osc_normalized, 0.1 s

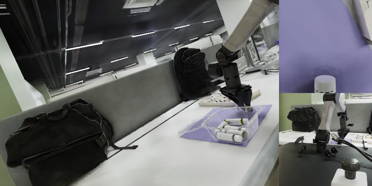R 367 -68 33, 16 -10 -98, -50 -87 1, 19. Camera 70 577 300, 86 -51 -6, -49 -79 -38

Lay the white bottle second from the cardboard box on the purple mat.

[-0.003, 0.001, -0.017, -0.002, -0.007, -0.003, 1.00]
